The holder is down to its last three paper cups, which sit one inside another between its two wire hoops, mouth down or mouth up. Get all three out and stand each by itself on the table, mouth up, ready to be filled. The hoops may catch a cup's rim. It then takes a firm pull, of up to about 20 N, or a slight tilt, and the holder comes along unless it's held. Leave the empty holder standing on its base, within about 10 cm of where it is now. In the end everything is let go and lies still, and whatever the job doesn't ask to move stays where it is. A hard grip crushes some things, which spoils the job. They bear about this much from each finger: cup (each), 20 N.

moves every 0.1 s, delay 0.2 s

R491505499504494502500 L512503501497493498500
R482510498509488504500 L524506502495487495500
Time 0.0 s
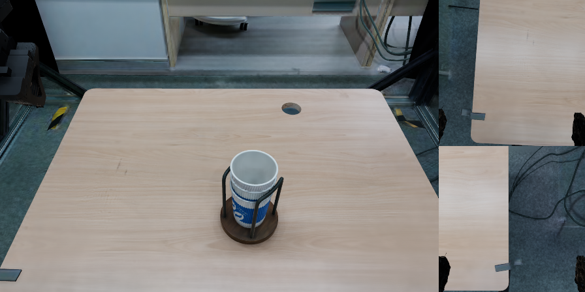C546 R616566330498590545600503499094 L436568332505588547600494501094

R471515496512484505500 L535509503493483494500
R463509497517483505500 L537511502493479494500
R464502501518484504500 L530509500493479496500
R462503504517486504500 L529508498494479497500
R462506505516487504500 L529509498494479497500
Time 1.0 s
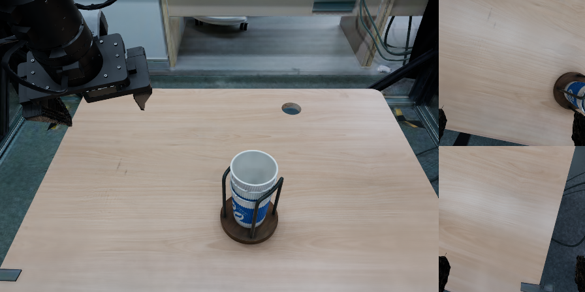C546 R592585326474581553594508533094 L468576336505593536595484526094

R466508506514497505500 L533509501496483499500
R467508506514498504500 L532509501496483499500
R468507507514498505500 L532510501496484500500
R468506509514499505500 L532510501497484500500
R469506509514499506500 L532510501497484500500
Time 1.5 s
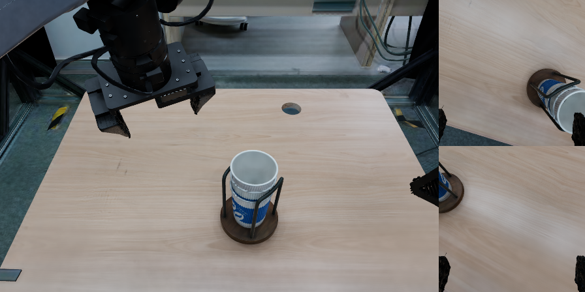C546 R576596324464576554588509546094 L486581337505595532590482539094

R467506510514499506500 L532512501496484500500
R467505510515499507500 L532513502496484500500
R467504511515499508500 L531514501496484500500
R466506512515498508500 L530516499495483500500
R464507513514498508500 L529516499494482499500
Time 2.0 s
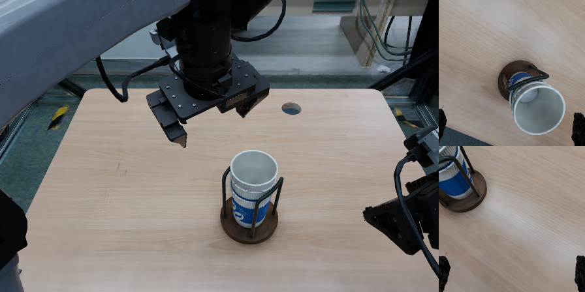C546 R562606322456570556582507556094 L503586340505596528583481552094

R463507512514497509500 L527517499493482499500
R462506513515496510500 L521517496493483499500
R465503514516496511500 L515516493492485499500
R467499514516496511500 L511513491492487499500
R473491514515497511500 L508509492493490499500
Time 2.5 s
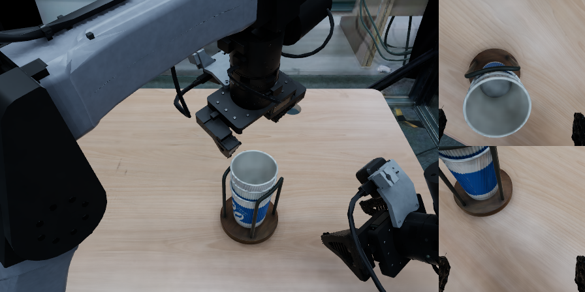C546 R549618322448565556576504565094 L515593342504597525573480566094

R476487514515497511500 L504506492494493500500
R480487513514496510500 L501505491495495501500
R482491511513496508500 L500503491495496501500
R484491508511495507500 L500503491496497502500
R484489506510495507500 L500504491496497502500
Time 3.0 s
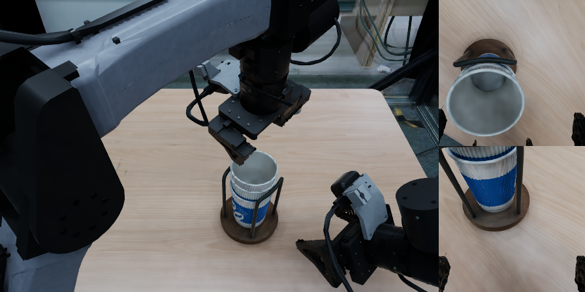C546 R542623325442557558572503569094 L518595343504597523566480572094

R485489505510495507500 L500504492496498502500
R486491503509494506500 L499504492496498502500
R486493502508494506500 L499504493496498502500
R487491501507494506500 L499505493495498502500
R489489501506496506500 L499505493496498502500
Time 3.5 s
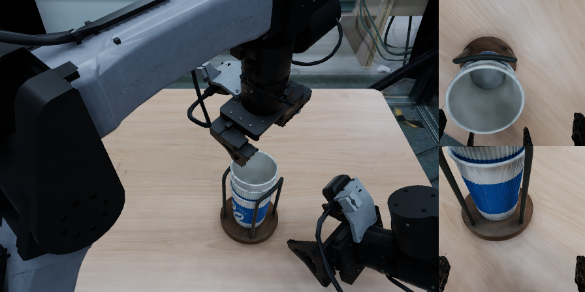C546 R539625327439552559570500572094 L518595342505597523565480573094

R491488501506497505500 L498504493496499502500
R493489501505497504500 L497502493497499502500
R494491500504497503500 L497500494497500502500
R495493499503498503500 L498500497
R495493500503498503500
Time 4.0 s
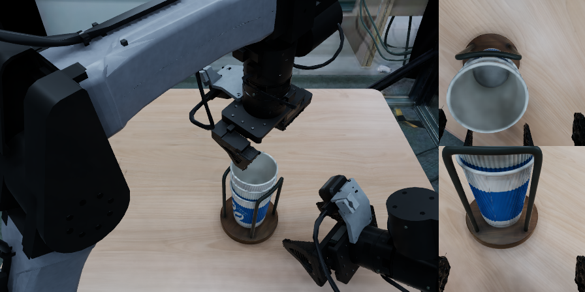C546 R537624327436549560568500573094 L518596341503598519565483575094

R496494500503498503500
R497496500
R499498499
hold
hold
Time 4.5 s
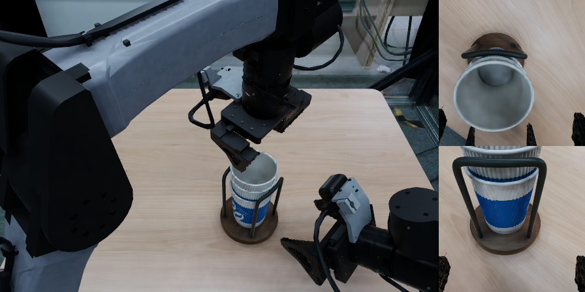C546 R536622327434545560567499574094 L518596340502598518565485575094

hold
hold
R490503505502500503500 L499507498498501502500
R480505510506500506500 L497514495495501505500
R482503510505500506500 L498514495495501505500
R480491514508501509500 L497516494495501505500
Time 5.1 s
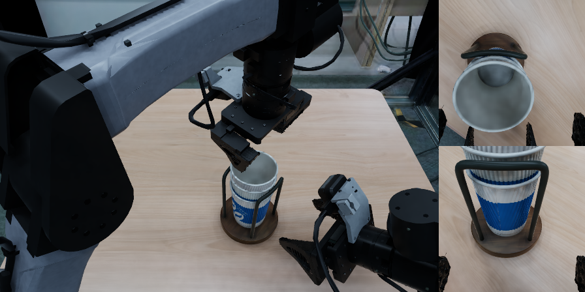C546 R534626327433546559566499575094 L518597340501598517565486575094

R478478519510502512500 L497513494496501504500
R476481520509502511500 L497512494496501504500
R478482520507502509500 L496515494496501504500
R482480520506502508500 L496516494496501504500
R485482518505503507500 L496515494496501503500
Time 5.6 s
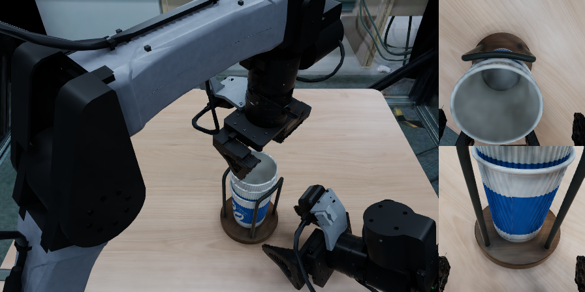C546 R528629330430540559564499577094 L518601339498599514566491575094

R488487516504503505500 L497513496497501502500
R489491515503503504500 L498514497
R490491515502503503500 L499514498
R489490515502503503500 L500514500
R492491513502503503500 L502510502
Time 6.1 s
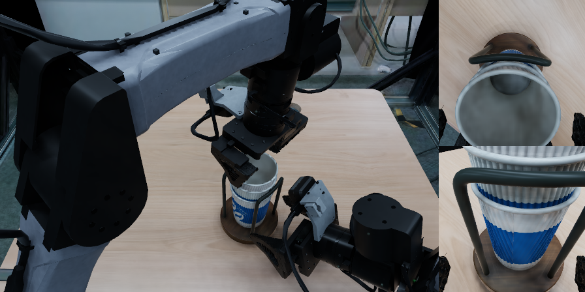C546 R524627333428535560564499577094 L516605337494599509566497575094

R495495510501503502500 L503507503
R497496508500503501461 L503505503
R497494508500503502461 L503504502
R497494508501503502479 L502504502
R497494508500503502486 L502504502
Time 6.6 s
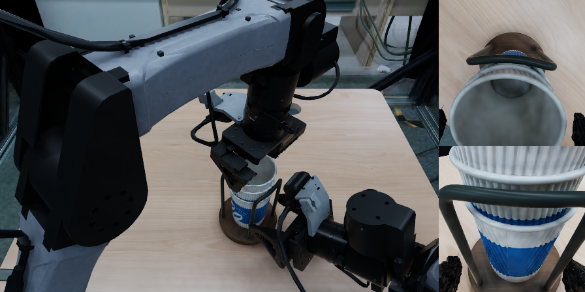C546 R522626335428534561564498577070 L516606337494599509566497575094

R497494508500502502486 L502503502
R498495507500502502486 L501501502
R499495505 L501500501
R500495503
R500495503
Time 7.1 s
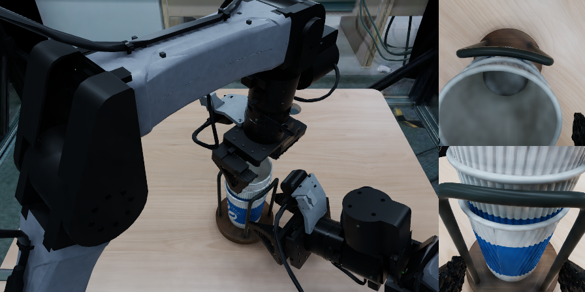C546 R521626336428534561564499577070 L517608338494599509566497575094

R500496502 L499498500
R500496501 L499498499
R499496501 L499498499
R500496501 L499498500
R499496501 L500497500
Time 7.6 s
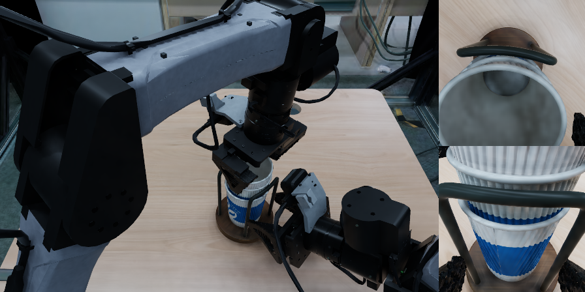C546 R522626336429534561565500576070 L517608338494599509566497575094

R499496501 L500497500
R499496500 L500497500
R499496500 L500497500
R499496500 L500497500
R499496501 L500497500
R499497500 L500497500
R499497500 L500497500
R499497500 L500497500
R499497501 L500497500
R499497501 L500497500
R499497500 L500497500
R499497500 L500498500
R499497500 L500498500
R500497501
R499498500
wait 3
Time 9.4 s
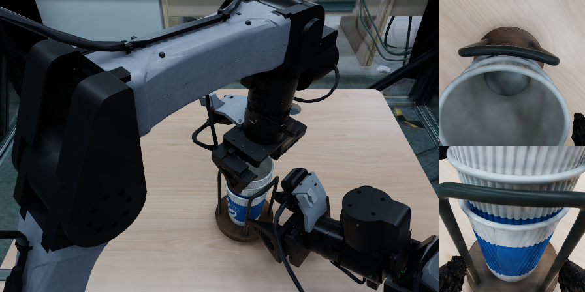C546 R521625336429533562565500576070 L517608338495599510566496575094

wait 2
L500500500500500500495
L500500500500500500495
L500500500500500500494
L500500500500500500494
L500500500500500500494
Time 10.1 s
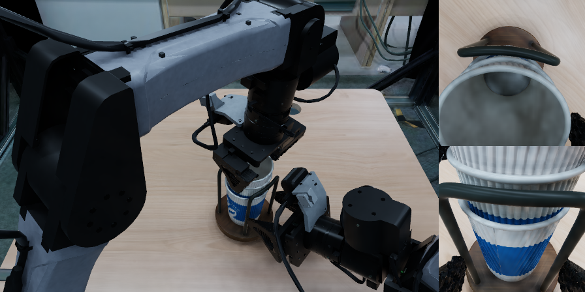C546 R521625336429533562565500576070 L517608338495599510566496575089

L500500500500500500494
L500500500500500500494
L500500500500500500494
L500500500500500500494
L500500500500500500494
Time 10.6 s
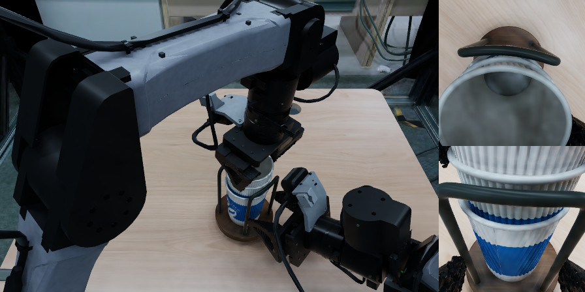C546 R521625336429533562565500576070 L517608338495599510566496575078

hold
hold
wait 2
L500500501500500500495
L500500501500500500507
hold
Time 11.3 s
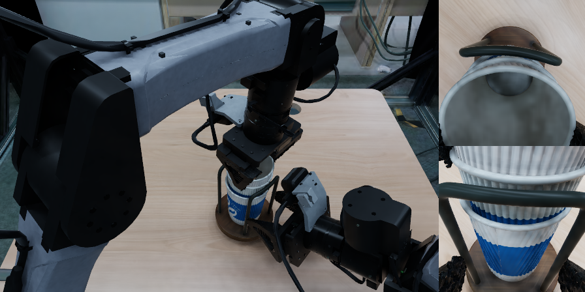C546 R521625336429533562565500576070 L516608338494599509566497575074

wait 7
L497486497504500497500
L494471494508500493500
L491458491511500491500
L490452489512500489500
L492456492511500490500
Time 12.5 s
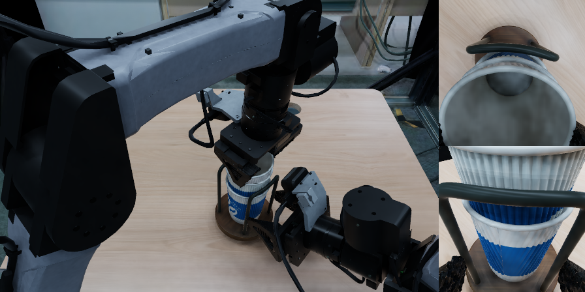C546 R521625336429533562565500576070 L515600336500599515566489574074

L494463493510500492500
L497481497506500496500
L500494499503500498500
L501502501
L502504501
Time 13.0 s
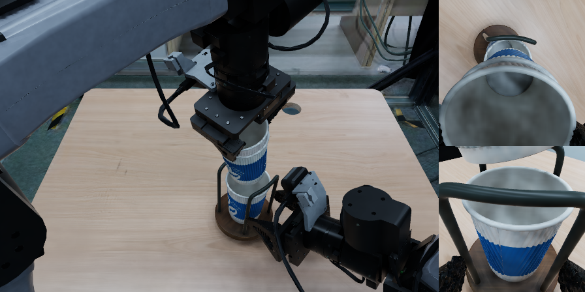C546 R521625336429533562565500576070 L512584334512596526564472572074

L501505501
L501505501
L501505500
L501503501
L502501502
L502500503
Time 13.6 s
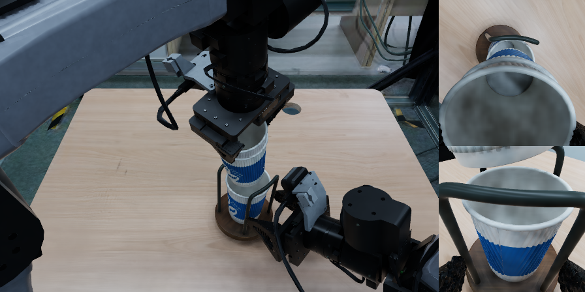C546 R521625336429533562565500576070 L512585333511596525564474572074

L501499502
hold
hold
hold
hold
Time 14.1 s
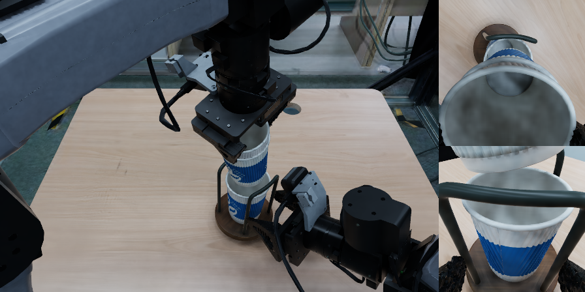C546 R521625336429533562565500576070 L513585333511596526564473572074

R501503500 L498493501
R501505500 L497486501
R500506499 L493480503501501501500
R500507499 L488478504500502502500
R500504500 L472487506496507507500
R501503500 L460496509494511510500
R501503500 L464505508493509510500
R501503499 L464512507492511509500
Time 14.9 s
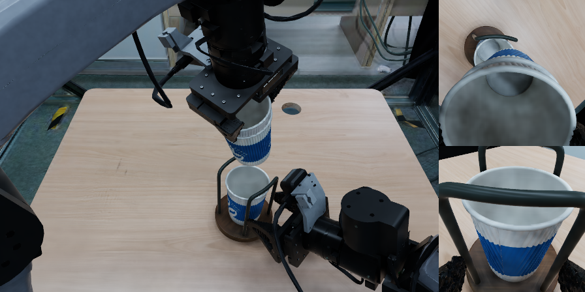C546 R521626336429533562565499576070 L509575336515594531566467567074

R501503499 L465513506491514508500
R501503499 L468514505491514507500
R501503499 L463517505491514507500
R501503499 L463521504491516506500
R501503499 L468519502492515505500
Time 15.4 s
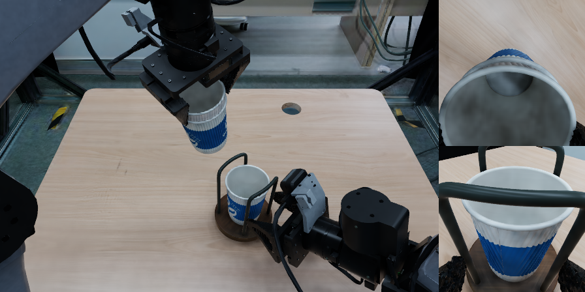C546 R521626336428532562565499576070 L495578343508596528575475561074

R501503499 L469518505494515503500
R501503499 L471518507496516501500
R501503499 L475518507497514500500
R501503499500500499519 L477522510497514500500
R501502499500500499519 L480526511498515500500
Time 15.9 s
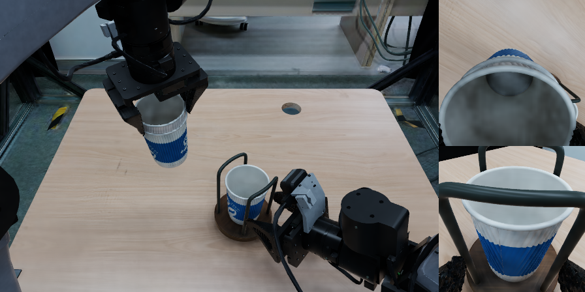C546 R521626336428532562565499576070 L479587344502598518585488552074

R502503499499500499514 L484525510498514499500
R503510498497501497500 L485529510498513499500
R503512498497501496500 L487531511499513499500
R503511498497500496500 L490529510499512499500
R503511500497502496500 L493530509500511499500
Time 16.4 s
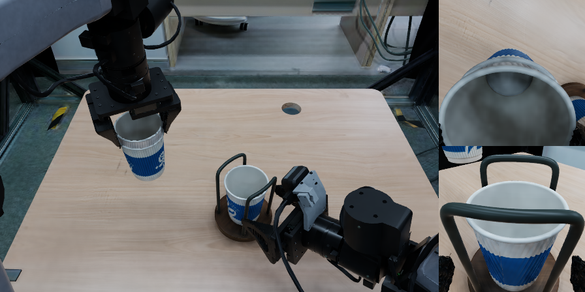C546 R520624337427528563565499576088 L470599346500599513591494540074

R502511500497502496500 L496529510501510498500
R501509500497503497500 L497530508500509498500
R502507501498503497500 L497521508501507498500
R500506502498504498500 L499517508501505498500
R500505503499505498500 L499516507500504498500
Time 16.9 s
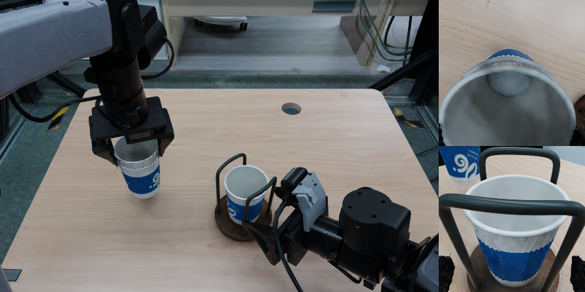C546 R521625337428530563565499576088 L468610347500599512595496530074

R499504503499505498500 L499516505499503499500
R499504504498505499500 L499516504
R499503505498506499500 L498516503
R498502506498505499500 L498514502
R497502506499505500500 L498514502
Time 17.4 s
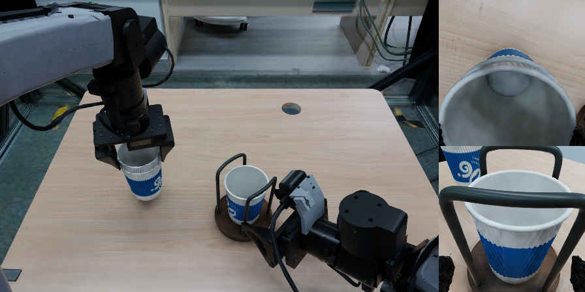C546 R521626336430531564567498574088 L468614348501599514596495526074

R497500506499504500500 L498515502
R497500506499504500500 L498516501
R497498506500504501500 L497514501
R497498505500504501500 L497512501
R498499504 L498510501
